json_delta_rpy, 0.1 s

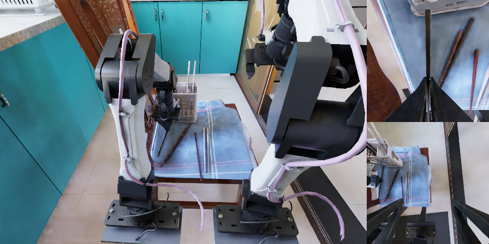R 279 -191 323, 49 0 -87, 1 -100 1, 90. L 346 125 64, 10 4 -99, -11 -99 -5, 5. Camera -240 1 556, 78 8 -62, 7 -100 -4

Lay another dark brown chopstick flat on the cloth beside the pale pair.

{"left": {"position": {"x": -2.0, "y": -8.6, "z": 0.5}, "rotation": {"roll": -0.2, "pitch": 0.0, "yaw": 0.7}, "grip": 0.00}}
